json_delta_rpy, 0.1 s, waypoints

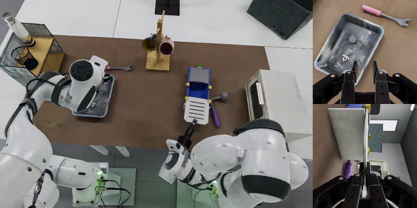R 302 -190 84, 89 -44 -8, 8 -2 100, 5. L 414 319 252, 40 18 -90, 43 -90 0, 30. Camera -40 12 1045, 41 1 -91, 6 -100 1

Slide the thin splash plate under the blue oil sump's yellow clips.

{"right": {"position": {"x": 16.0, "y": -4.9, "z": -4.9}, "rotation": {"roll": -0.2, "pitch": -0.6, "yaw": -0.4}, "grip": 0.00}, "left": {"position": {"x": -0.4, "y": 0.1, "z": 0.7}, "rotation": {"roll": -0.1, "pitch": 0.3, "yaw": 0.2}}}
